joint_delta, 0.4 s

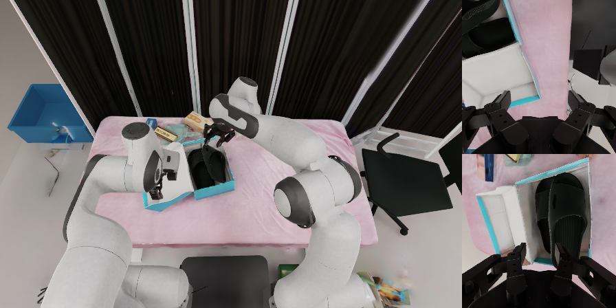R joints 8 24 17 -96 21 118 -40, 572 93 243, -18 40 -90, 11 -90 -42, 45. L joints 1 -41 1 -154 0 114 45, 332 259 306, 2 0 -100, -100 -2 -2, 85. Camera -83 18 1171, 54 0 -84, 3 -100 2

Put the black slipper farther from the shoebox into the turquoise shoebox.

R516503483509460491530501
